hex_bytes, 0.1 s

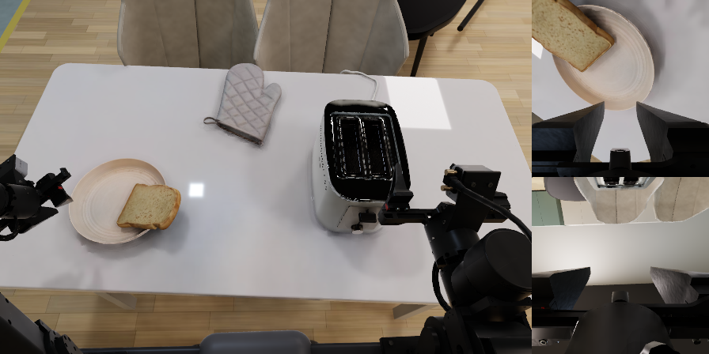R 247 435 266, -3 11 99, -100 -4 -2, 84. L -394 638 300, 15 91 39, -78 35 -51, 37. Camera 791, 2 86 50, 100 -2 0

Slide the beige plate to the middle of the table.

80080080080080080000081286E8748148557A492D
